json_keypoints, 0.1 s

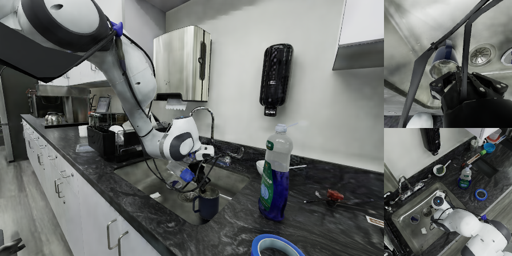R 743 -62 88, 30 -11 -95, 27 96 -3, 6. Camera 204 -410 471, 78 61 -16, 62 -79 3
{"arm": {"points": [706.6, -48.2, 201.4, 739.2, -74.2, 88.1, 746.4, -49.1, 87.4]}}

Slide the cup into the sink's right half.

{"arm": {"points": [706.4, -48.4, 201.0, 734.9, -89.1, 88.2, 750.3, -34.8, 86.6]}}
